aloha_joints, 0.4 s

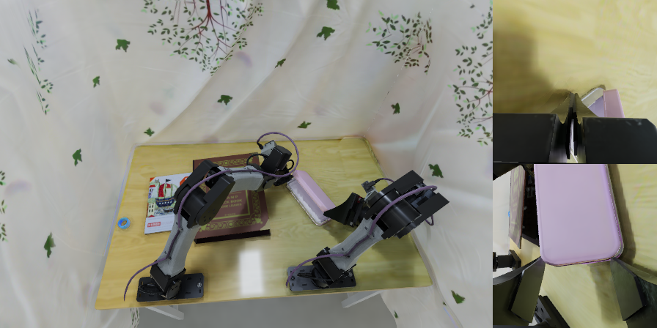R joints -62 109 48 -67 -60 -72, 186 -306 52, 63 67 -39, 14 -60 -79, 80. L joints -48 127 80 4 -8 -58, 370 -184 20, 59 -44 -68, 4 -82 56, 0. Camera -169 -17 908, 56 -1 -83, -6 -100 -3
[-0.835, 2.214, 1.394, 0.062, -0.147, -1.011, 0.00, -1.086, 1.899, 0.837, -1.169, -1.045, -1.264, 0.92]

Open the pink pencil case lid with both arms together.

[-0.839, 2.221, 1.390, 0.094, -0.140, -1.023, 0.00, -1.139, 1.945, 0.820, -1.317, -1.017, -1.367, 1.00]
